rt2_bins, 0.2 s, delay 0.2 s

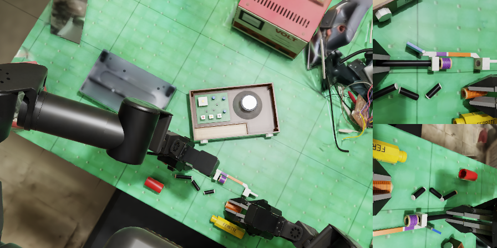R 217 -97 22, -6 71 -70, 100 9 0, 17. L 267 61 19, 0 -38 -92, -100 -1 1, 10. Camera 202 35 1059, 14 8 -99, 48 -88 0

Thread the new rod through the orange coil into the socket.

0 127 128 147 128 128 128 255 128 128 128 130 126 128 255
